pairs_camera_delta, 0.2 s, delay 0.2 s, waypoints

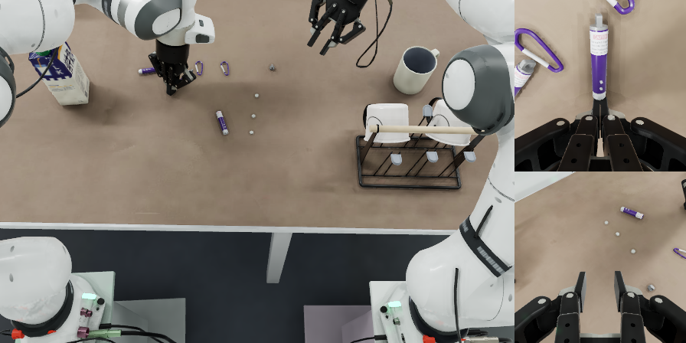R 137 -283 1056, -51 78 36, -74 -61 27, 33. L -213 -202 1160, -17 58 79, 80 55 -23, 3. Camera 998, 1 -40 -91

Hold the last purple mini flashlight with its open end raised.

R: position x=+0 y=+0 z=+0 rotation rx=+0.1 ry=+0.1 rz=+0.0 grip=-1 | L: position x=-5 y=-6 z=-25 rotation rx=-0.2 ry=+0.0 rz=+0.3 grip=-3
